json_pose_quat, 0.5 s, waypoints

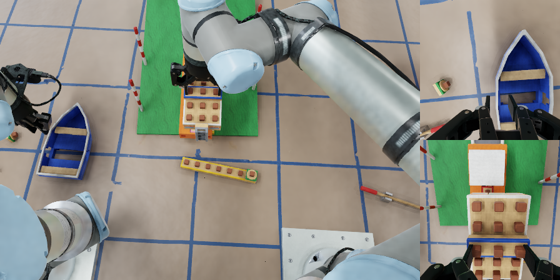R 410 -15 226, 3 1 -100, 1 -100 -1, 77. L 341 434 102, 0 -1 -100, -10 -99 1, 33. Camera -4 -44 900, 39 1 -92, 5 -100 1
{"right": {"position": [0.410, -0.015, 0.226], "rotation": [0.003, -1.000, -0.007, -0.013], "gripper": 0.077}, "left": {"position": [0.341, 0.434, 0.102], "rotation": [0.003, 0.999, -0.051, -0.002], "gripper": 0.033}}

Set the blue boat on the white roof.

{"right": {"position": [0.425, 0.005, 0.210], "rotation": [0.003, -1.000, -0.007, -0.014], "gripper": 0.038}, "left": {"rotation": [0.003, 0.999, -0.050, -0.002]}}
